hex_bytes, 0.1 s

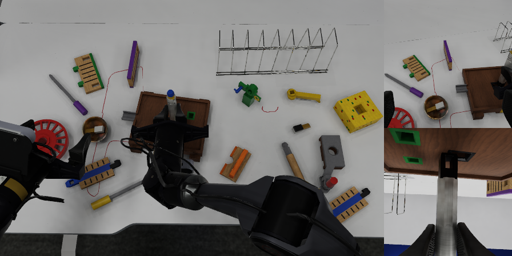R -49 744 382, 2 43 90, -100 2 1, 20. L -245 602 264, 23 46 86, 97 1 -26, 101. Camera 853, -1 91 42, 100 1 0

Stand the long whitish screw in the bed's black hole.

80580A7FC7FF7FF7F0FFF800800800800800800000
